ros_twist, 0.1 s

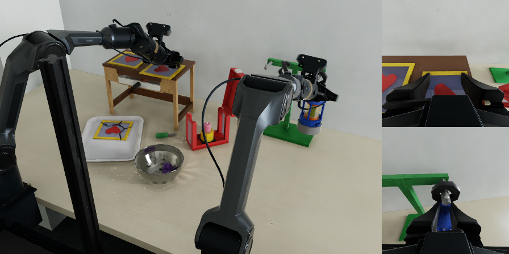R 611 -346 194, 89 -18 -41, -19 -98 0, 22. L 557 131 215, 78 1 -63, 1 -100 -1, 70. Camera -442 -448 706, 75 37 -54, 44 -90 0

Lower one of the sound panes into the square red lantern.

right_twist: {linear: {x: 0.000, y: -0.001, z: 0.003}, angular: {x: 0.00, y: 0.00, z: 0.00}}
right_gripper: {position: 0.000}
left_twist: {linear: {x: 0.003, y: -0.007, z: 0.000}, angular: {x: 0.00, y: 0.00, z: 0.00}}
left_gripper: {position: 0.070}
